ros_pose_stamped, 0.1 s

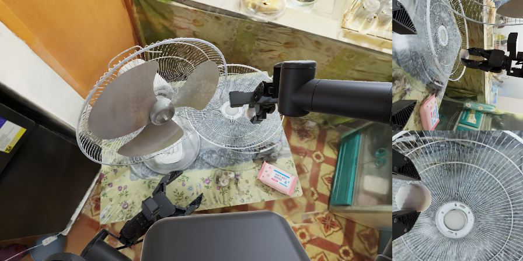R 511 -194 129, 13 3 -99, 99 9 13, 46. L 238 28 160, 64 -72 -26, -73 -68 7, 97. Camera 143 21 898, 35 1 -94, 2 -100 0
right_pose: {position: {x: 0.5113, y: -0.1943, z: 0.1288}, orientation: {x: 0.673, y: 0.737, z: 0.053, w: 0.038}}
right_gripper: {position: 0.0460}
left_pose: {position: {x: 0.2383, y: 0.0284, z: 0.1597}, orientation: {x: 0.734, y: -0.297, z: 0.546, w: 0.272}}
left_gripper: {position: 0.0967}

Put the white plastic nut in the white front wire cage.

right_pose: {position: {x: 0.5145, y: -0.1982, z: 0.1228}, orientation: {x: 0.676, y: 0.736, z: 0.035, w: 0.038}}
right_gripper: {position: 0.0321}
left_pose: {position: {x: 0.2389, y: 0.0218, z: 0.1537}, orientation: {x: 0.737, y: -0.311, z: 0.536, w: 0.270}}
left_gripper: {position: 0.0974}
